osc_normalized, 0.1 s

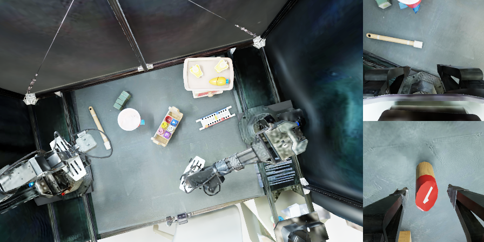R -103 -86 62, 0 1 -100, -72 70 1, 45. L 74 279 253, 4 -9 -100, -92 -39 0, 45. Camera 41 -83 1002, 9 -3 -100, -25 -97 0

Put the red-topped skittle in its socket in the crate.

[0.001, -0.002, -0.004, 0.000, 0.000, 0.000, -0.52, 0.000, 0.000, 0.000, 0.000, 0.000, 0.000, -0.52]
